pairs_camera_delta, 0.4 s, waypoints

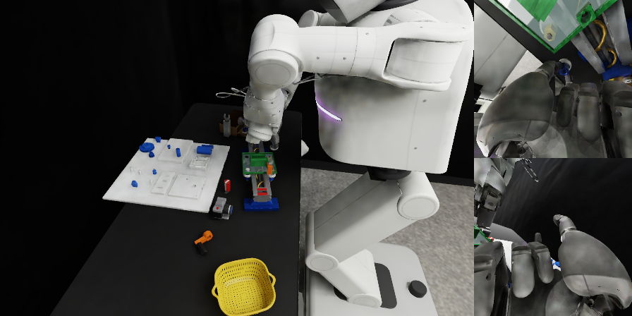R 30 -181 1109, -39 -2 -92, 31 -94 -11, 47, tips -51 -67 200, -48 -124 200, -24 -78 97, -5 -82 91, 16 -87 80. L 144 -52 1103, 8 70 71, 0 -71 70, 15, tips -42 82 194, -42 106 194, -25 77 99, -5 79 94, 14 83 85. Camera 733, 0 -79 -61

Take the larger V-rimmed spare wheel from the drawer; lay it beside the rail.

R: position x=+1 y=+0 z=+1 rotation rx=+0.0 ry=+0.0 rz=-0.1 grip=+2 thumb thumb_x=+0 thumb_y=+0 thumb_z=+0 index index_x=+0 index_y=+0 index_z=+0 | L: position x=+28 y=+51 z=+37 rotation rx=-3.3 ry=+8.7 rz=+24.0 grip=-15 thumb thumb_x=+0 thumb_y=+0 thumb_z=+0 little little_x=+0 little_y=+0 little_z=+0
